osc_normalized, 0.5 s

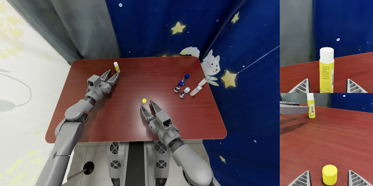R 303 -66 41, 80 38 -47, 43 -90 0, 51. L 530 147 50, 91 -33 -25, -34 -94 0, 50. Base. Camera 128 -35 563, 43 2 -90, -1 -100 -2

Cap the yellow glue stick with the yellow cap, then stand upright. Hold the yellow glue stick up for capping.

[0.130, 0.063, -0.069, 0.000, 0.000, 0.000, 0.14, 0.171, -0.050, -0.040, 0.001, 0.012, 0.003, 0.14, 0.000, 0.000, 0.000]
